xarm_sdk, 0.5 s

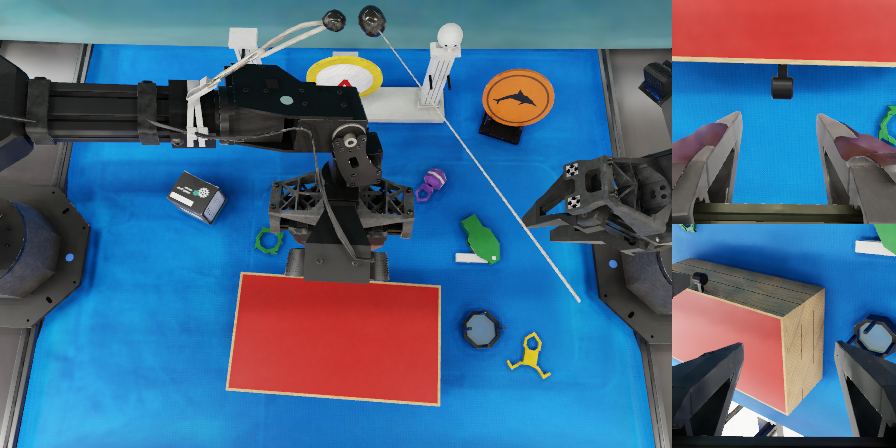R 7 -223 206, 2 58 -82, -8 -81 -58, 50. L -4 -3 129, -33 0 -94, 3 100 -1, 40. Camera -137 -2 687, 28 1 -96, 2 -100 -1
right.set_servo_cartesian([6.7, -222.8, 205.8, -144.8, 2.0, -4.5])
right.set_gripper_position(605)
left.set_servo_cartesian([-3.9, -3.4, 129.2, -179.6, -19.2, 178.4])
left.set_gripper_position(485)

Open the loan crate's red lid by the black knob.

right.set_servo_cartesian([6.7, -222.8, 205.7, -144.9, 2.0, -4.5])
left.set_servo_cartesian([-7.2, -4.5, 119.7, -180.5, -20.5, 178.1])
left.set_gripper_position(484)
